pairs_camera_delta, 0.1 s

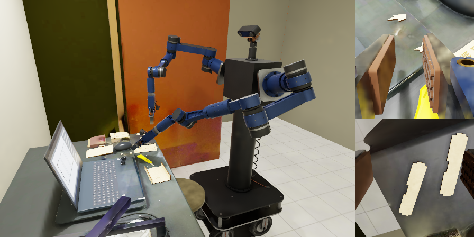R -169 19 1521, 0 94 33, 0 33 -94, 59. L -231 153 1243, -71 52 48, 36 -31 88, 19. Camera 641, 0 -94 -34

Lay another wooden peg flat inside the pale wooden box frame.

R: rotation rx=-0.1 ry=+0.0 rz=+0.0 grip=+2 | L: position x=-30 y=+0 z=+33 rotation rx=+0.5 ry=+1.9 rz=+2.5 grip=+1
